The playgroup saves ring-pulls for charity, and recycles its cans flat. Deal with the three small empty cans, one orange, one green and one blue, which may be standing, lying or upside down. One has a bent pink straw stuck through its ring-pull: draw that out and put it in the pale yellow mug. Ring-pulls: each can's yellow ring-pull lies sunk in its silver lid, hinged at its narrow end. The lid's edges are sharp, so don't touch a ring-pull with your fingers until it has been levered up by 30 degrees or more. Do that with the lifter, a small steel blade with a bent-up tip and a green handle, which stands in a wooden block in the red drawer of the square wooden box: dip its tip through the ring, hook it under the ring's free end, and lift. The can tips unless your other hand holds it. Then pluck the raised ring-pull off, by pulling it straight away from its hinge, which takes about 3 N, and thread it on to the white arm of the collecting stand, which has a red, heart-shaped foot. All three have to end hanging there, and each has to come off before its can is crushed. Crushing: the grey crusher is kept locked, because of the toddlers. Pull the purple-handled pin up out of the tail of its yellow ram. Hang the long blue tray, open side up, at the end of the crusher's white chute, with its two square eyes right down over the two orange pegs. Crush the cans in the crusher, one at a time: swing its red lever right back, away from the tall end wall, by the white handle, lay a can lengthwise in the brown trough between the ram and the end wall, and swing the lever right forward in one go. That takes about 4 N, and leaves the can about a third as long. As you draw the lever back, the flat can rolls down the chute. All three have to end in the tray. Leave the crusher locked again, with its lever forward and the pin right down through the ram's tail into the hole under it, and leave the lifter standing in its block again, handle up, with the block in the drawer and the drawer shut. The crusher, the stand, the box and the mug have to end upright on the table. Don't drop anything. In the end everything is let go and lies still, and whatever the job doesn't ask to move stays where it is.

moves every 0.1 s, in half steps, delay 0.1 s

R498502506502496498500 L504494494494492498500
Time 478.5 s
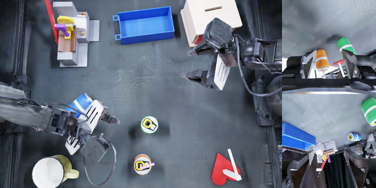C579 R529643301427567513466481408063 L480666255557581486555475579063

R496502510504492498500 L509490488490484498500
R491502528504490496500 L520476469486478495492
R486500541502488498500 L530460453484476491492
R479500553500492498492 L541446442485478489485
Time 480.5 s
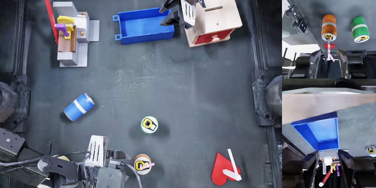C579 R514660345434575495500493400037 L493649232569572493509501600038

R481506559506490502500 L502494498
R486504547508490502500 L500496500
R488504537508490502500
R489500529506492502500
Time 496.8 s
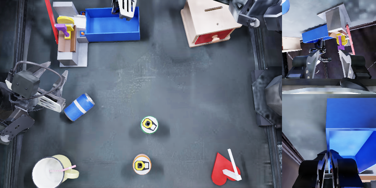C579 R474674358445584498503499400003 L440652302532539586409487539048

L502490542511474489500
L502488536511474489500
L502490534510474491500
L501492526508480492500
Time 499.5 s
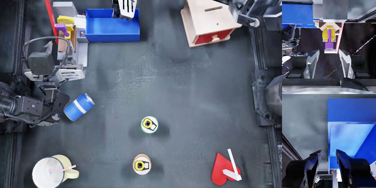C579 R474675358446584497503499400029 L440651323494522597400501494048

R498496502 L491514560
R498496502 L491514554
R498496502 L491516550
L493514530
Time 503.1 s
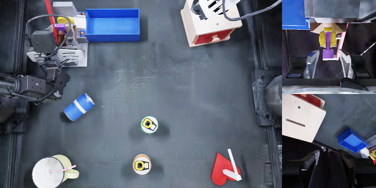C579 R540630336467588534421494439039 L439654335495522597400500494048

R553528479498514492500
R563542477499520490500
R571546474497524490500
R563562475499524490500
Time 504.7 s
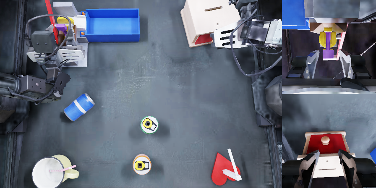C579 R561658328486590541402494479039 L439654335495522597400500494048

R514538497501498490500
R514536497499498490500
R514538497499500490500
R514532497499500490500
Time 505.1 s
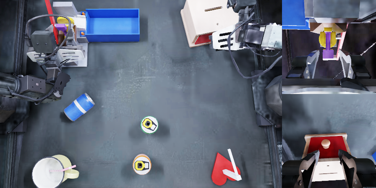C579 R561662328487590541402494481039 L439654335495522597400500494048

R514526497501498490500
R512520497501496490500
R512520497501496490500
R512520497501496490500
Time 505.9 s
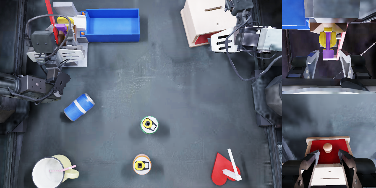C579 R562664328490591541402498481039 L439654335495522597400500494048

hold
hold
hold
hold
R498512506 L500500500500500500460
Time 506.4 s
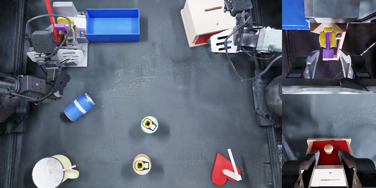C579 R563665328491591541402499480039 L439654335495522597400500494048

R495526512 L498500500500500500460
R497538518 L500500500500500500466
R499544524 L500500500500500500478
R499544524 L500500500500500500478
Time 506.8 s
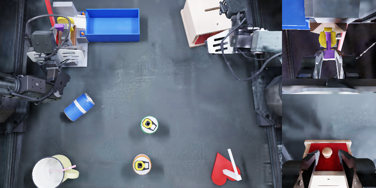C579 R561671330491591541402500478039 L439654335495522597400500494023

R499542522 L500500500500500500478
R499526516
R503512510
R504502506 L500492500
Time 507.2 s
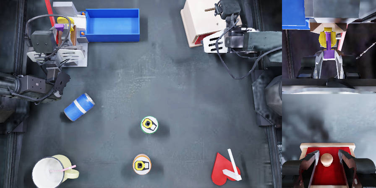C579 R561676332491591541402500478039 L439654335495522597400500494023

R504500504 L500484500
R504500502 L500470500
R504500502 L500462500500502498490
R502500504 L500452500
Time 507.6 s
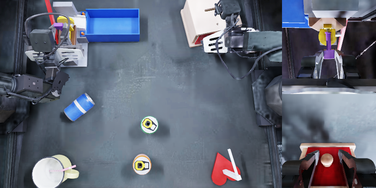C579 R561676332491591541402499479039 L439651335495522597400499495023

L500446500498504498490
L502446498490502498490
L506448498480500495490
L512464499468498494490
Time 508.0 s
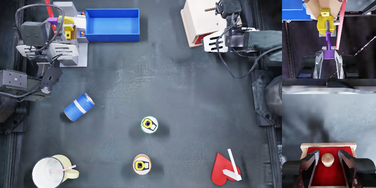C579 R561676333491591541402499480039 L438643334496527596400497497023

L518476497460498492490
L526490493456498492490
L532498492456500492490
L539508490456500490490
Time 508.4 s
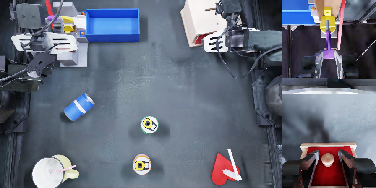C579 R561676333491591541402499480039 L440642333495550586400497496023

L543514488456498490490
L549520486456498492490
L553528487456500494490
L555536487456500492490
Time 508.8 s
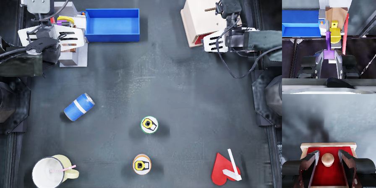C579 R561676333491591541402499480039 L445646330495569572400497496023

L557540485456498492490
L557544485456498492490
L559546485456498492490
L557548487456498492490
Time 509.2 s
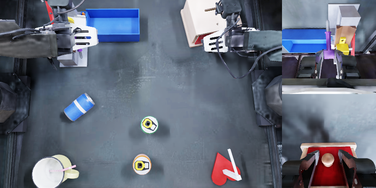C579 R561676333491591541402499480039 L454656325496588547400497496023

L557550489456498492490
L557550491456498492490
L555550491456498492490
L548546492458498492490
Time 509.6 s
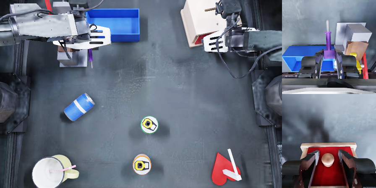C579 R561676333491591541402499480039 L460665322495597524400496497023

L544540494462496490490
L536526500474496491490
L532518502478496493490
L528516503478498493490
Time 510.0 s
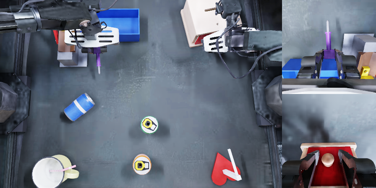C579 R561676333491591541402499480039 L465674319496600501400496496023

L526514505480498493490
L522510507482498493490
L520502507490498494490
L520500509490498494490
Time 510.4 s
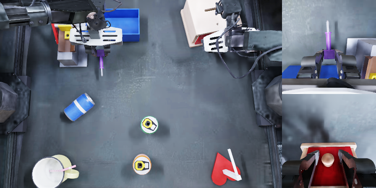C579 R561676333491591541402499480039 L466677319496599489400496496023

L520502509488498491490
L518504509486498491490
L517504511486496493490
L517500511490496494490
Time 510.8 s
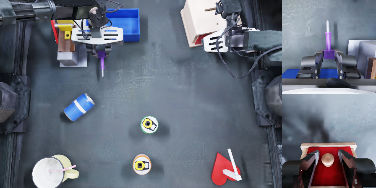C579 R561676333491591541402499480039 L467680318497598480400496496023

L517494511496498494490
L515492511500498494490
L515490511502500492490
L515490511502500494490
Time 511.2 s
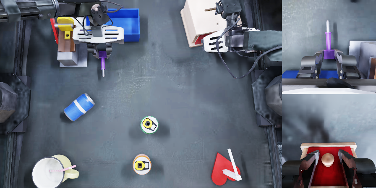C579 R561676333491591541402499480039 L467680318497597477400496496023

L515490511504498494490
L511490511502498494490
L508494506
L504494504
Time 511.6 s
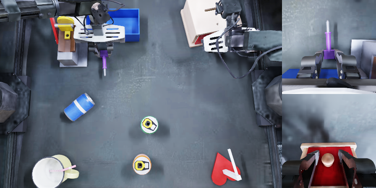C579 R561676333491591541402499480039 L468680319499597478400498495023

L504494502
L502496500
hold
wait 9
R500500500500498502460 L500504504502500500490
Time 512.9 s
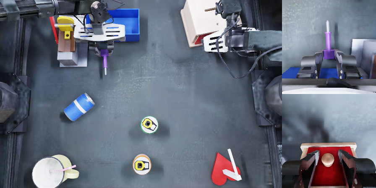C579 R561676333491591541402499480039 L469679319500598478400499495023

R500500500500498500460 L500510508
R502500498500500500475 L500522506
R500498498500500500479 L498532504
R500498498500498500479 L494542502
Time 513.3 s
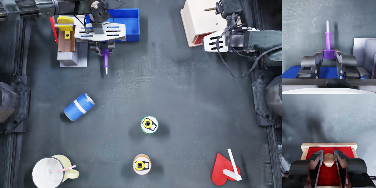C579 R561676333490591541402499480022 L470680321503598480400502495023

R500498500500498500479 L490548498
L486540495
L486530495498500506490
R503500486 L486522493498500506490
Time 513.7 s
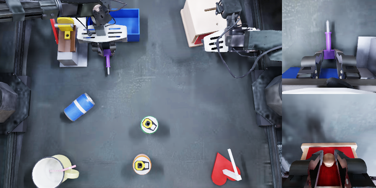C579 R561676333490591541402499480022 L471683321503598481400502496023

R503500474 L486520493496500506490
R506498458 L486520493496500506490
R509500448 L486520493496500506490
R511500442 L488514495
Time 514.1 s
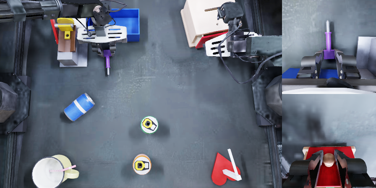C579 R563676328490591541402499480022 L470685321502598480400501496023

R511500442 L492510498
R506500462 L496504500
R506500468
R506500468
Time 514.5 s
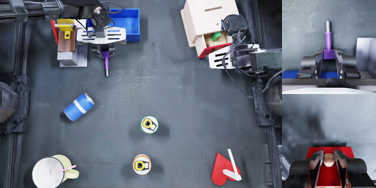C579 R565676319490591541402499479022 L469686320501598479400500496023

R504500466
R503500474
R503500480
R503500482
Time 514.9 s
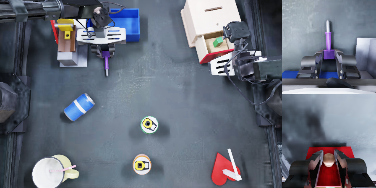C579 R566676314490591541402499479022 L469686320501598479400500496023

R501498482
R503500482
R501500482
R501500484
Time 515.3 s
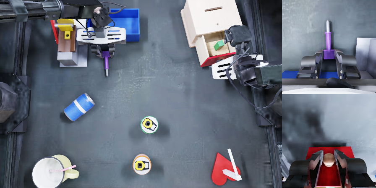C579 R566676311490591541402499479022 L469686320501598479400500496023

R501500490
R500500496
R498500498
hold
